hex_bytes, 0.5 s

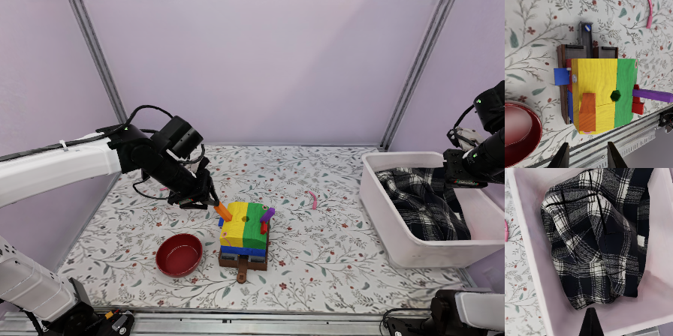R 444 375 391, 11 91 40, 98 -3 -21, 0. L -109 451 400, 47 87 17, 88 -46 -9, 34. Camera 649, 0 64 77, 100 1 0

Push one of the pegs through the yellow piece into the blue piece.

6D689580D7D97ED867FFF800800800800800800A3E
